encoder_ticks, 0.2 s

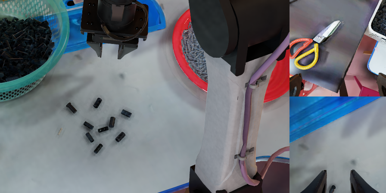R joints -20 109 72 -53 1 29, 315 -350 50, -1 0 -100, -76 -65 1, 27. L joints 13 73 91 -80 6 10, 270 271 312, 47 0 -88, 1 -100 1, 90. Camera -16 97 765, 27 -49 -83, -74 -66 15
1816,3290,2868,1444,2054,2377,27,2191,2882,3080,1143,2117,2164,90

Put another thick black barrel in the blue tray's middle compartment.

1876,3194,2753,1466,2054,2614,29,2191,2882,3080,1143,2117,2164,90
